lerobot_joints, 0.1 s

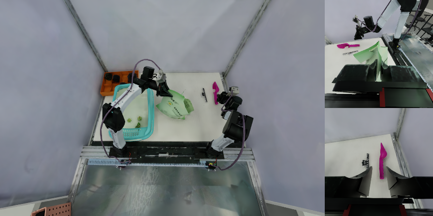R joints -27 95 37 45 -26 1, 422 -440 128, 98 -2 -20, -4 -99 -12, 44. L joints -28 108 99 -30 79 35, 309 -38 300, -32 -94 -11, -95 31 6, 9. Camera -162 -7 970, 49 3 -87, 2 -100 -3
{"right_j1.pos": -27.0, "right_j2.pos": 94.8, "right_j3.pos": 37.1, "right_j4.pos": 44.7, "right_j5.pos": -25.9, "right_j6.pos": 0.7, "right_grip.pos": 50, "left_j1.pos": -27.6, "left_j2.pos": 107.5, "left_j3.pos": 98.9, "left_j4.pos": -29.7, "left_j5.pos": 79.1, "left_j6.pos": 34.5, "left_grip.pos": 11}

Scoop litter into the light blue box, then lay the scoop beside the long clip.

{"right_j1.pos": -27.0, "right_j2.pos": 94.8, "right_j3.pos": 37.1, "right_j4.pos": 44.7, "right_j5.pos": -25.9, "right_j6.pos": 0.7, "right_grip.pos": 50, "left_j1.pos": -25.3, "left_j2.pos": 110.1, "left_j3.pos": 100.6, "left_j4.pos": -36.7, "left_j5.pos": 79.9, "left_j6.pos": 41.4, "left_grip.pos": 0}
